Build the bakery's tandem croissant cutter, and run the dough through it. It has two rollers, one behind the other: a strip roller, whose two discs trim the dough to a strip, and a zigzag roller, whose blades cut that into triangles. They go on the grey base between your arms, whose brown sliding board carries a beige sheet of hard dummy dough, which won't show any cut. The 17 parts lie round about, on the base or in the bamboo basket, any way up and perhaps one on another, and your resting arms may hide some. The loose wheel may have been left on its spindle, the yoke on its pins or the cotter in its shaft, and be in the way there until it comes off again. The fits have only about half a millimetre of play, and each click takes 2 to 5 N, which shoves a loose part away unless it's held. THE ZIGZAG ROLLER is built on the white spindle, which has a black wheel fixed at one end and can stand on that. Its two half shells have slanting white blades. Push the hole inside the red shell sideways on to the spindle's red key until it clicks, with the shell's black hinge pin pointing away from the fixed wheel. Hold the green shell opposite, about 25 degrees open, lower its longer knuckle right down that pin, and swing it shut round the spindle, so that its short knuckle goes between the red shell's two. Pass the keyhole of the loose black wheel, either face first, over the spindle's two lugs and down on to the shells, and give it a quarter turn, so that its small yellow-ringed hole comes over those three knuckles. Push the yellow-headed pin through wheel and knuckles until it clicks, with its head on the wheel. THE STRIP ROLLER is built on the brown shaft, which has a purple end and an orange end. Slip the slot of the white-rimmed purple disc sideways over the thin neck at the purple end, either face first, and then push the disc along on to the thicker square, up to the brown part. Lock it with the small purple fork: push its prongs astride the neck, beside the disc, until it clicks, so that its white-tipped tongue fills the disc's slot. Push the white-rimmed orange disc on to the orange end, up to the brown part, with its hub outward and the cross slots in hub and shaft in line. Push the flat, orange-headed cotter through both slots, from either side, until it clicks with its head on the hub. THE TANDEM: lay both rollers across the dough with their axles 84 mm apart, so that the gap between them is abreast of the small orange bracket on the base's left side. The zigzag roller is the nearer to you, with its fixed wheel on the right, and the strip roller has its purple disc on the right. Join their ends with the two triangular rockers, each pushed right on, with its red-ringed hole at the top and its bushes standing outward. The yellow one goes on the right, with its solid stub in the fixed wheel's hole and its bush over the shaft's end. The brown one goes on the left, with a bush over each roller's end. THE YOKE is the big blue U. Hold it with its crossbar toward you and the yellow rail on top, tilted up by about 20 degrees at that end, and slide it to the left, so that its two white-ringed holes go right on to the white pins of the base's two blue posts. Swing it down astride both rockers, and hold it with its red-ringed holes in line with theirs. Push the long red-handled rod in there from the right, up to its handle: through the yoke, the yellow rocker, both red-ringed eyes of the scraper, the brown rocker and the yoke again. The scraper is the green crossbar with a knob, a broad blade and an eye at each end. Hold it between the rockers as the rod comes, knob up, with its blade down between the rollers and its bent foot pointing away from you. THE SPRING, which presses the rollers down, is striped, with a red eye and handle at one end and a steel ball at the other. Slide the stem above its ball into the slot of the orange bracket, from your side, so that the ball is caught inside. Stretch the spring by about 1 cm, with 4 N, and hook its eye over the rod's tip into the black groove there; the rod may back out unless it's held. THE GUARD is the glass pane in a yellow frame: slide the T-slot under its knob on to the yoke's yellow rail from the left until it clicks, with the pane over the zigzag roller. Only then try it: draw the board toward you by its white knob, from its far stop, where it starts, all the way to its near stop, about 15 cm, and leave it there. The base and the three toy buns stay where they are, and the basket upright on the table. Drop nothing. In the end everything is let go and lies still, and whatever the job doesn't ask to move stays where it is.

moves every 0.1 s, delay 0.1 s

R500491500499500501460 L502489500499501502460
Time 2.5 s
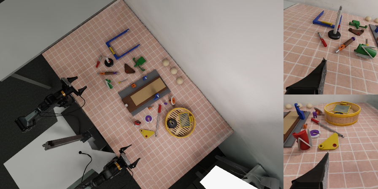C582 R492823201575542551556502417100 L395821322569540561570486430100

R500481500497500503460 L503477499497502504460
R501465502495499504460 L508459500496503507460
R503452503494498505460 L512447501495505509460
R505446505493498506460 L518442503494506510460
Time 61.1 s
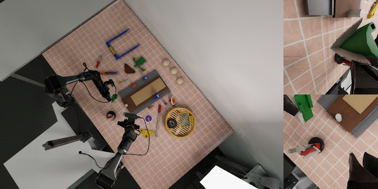C582 R479815254486592535595523478018 L445828289533569435533427440002

R480519492495501517500 L498503485508522489499
R480518492495501517500 L498502485508522489499
R480518492495501517500 L498502485508522489499
R480517493495501517500 L498503485508522489499
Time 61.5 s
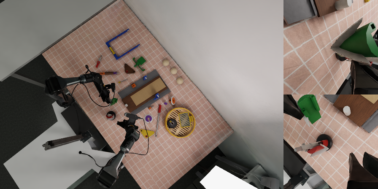C582 R474820253472590534589537475018 L444828285527571435508431428002

R480516493495501517500 L498503485507522489499
R480516492495502517500 L498503485507522489499
R480515492495502517500 L497503486507523489499
R480515492495502517500 L497503486507523489499
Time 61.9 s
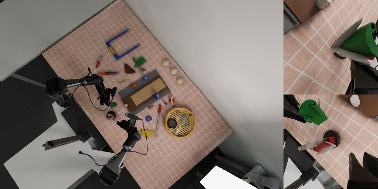C582 R470824252459585532581550471018 L443828280520573435482437424002

R481514492496502517500 L497503486506523489499
R481513492496502517500 L497503486506522490499
R481512492496503517500 L497504486506522490499
R482511493496502516500 L497504487505521490499
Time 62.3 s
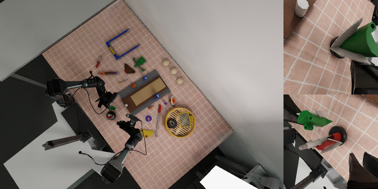C582 R466828250447579531571561465018 L442827276513576436457447427002

R485508494496501512500 L498504491503516493499
R486507494497501511500 L498504492503515494499
R487506494497501511500 L498504491503515494499
R487506493497501511500 L498504491503514494499
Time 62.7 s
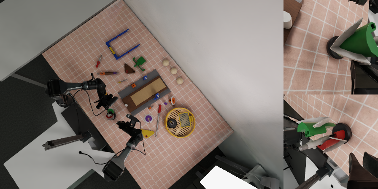C582 R463830250440574532563567462018 L441827273508578438439454435002

R487506493497501510500 L498507492502512495499
R488505494497501509500 L499509494502510496499
R489504494498500508500 L500510495501508497499
R491503495498500507500 L501508497501505498499
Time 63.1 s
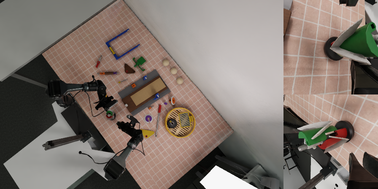C582 R461831249436570532557571459018 L440828271505579439429460442002

R492502495498499506500 L502506498
R492502495498499505500 L502505498
R492501495499499504500 L502505498
R493501496499499504500 L502505498
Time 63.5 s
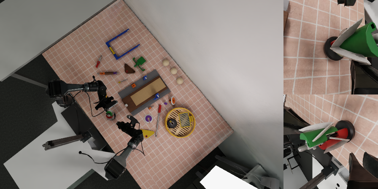C582 R461832249435569532555572458018 L440829271504579439427460444002

R494501496499499503500 L502504499
R497500498 L502503500
R498500499 L501502500
hold
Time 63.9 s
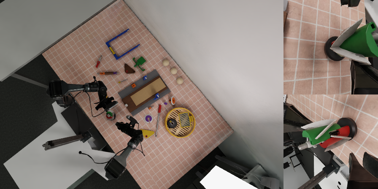C582 R459832248433567531554573458018 L441830270504579439427461445002

hold
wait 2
L498502501
L497504502501499501499
L497504502
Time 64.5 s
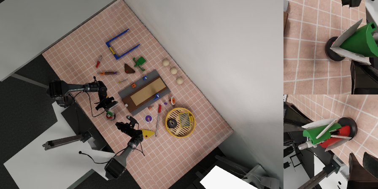C582 R459832248433567531554573458018 L441830270504579439426461445002

L497503501
L497502501
L497502501
L496502501
L497502501
L497502501
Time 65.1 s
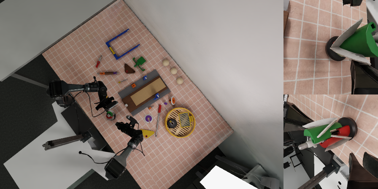C582 R459832248433567531554573458018 L441830271504580440426462444002

hold
hold
hold
hold
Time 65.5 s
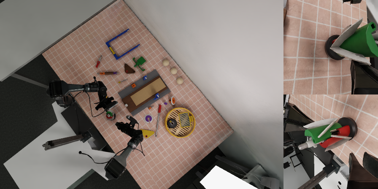C582 R459832248433567531554573458018 L440831271504580440427461444002

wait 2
L500501501
hold
L500502500
L500502500501501499499
L500503500
L500505500
L500506500
L500507500
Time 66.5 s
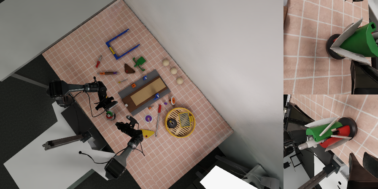C582 R459832248433567531554573458018 L440832271504580441427462443002

L501509499
L501507499
L501505499
L501502498
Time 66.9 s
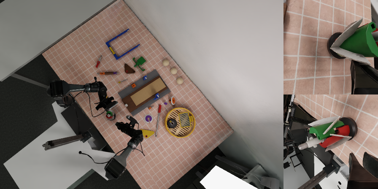C582 R459832248433567531554573458018 L440834271504581441427462443002

L501501498
L501501498
L501501498
hold
hold
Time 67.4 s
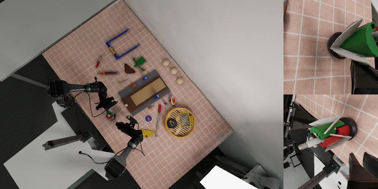C582 R459832248433567531554573458018 L440834271504581441426462444002

hold
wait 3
L499500500500498500499
L498500500500497501499
L498503500500497501499
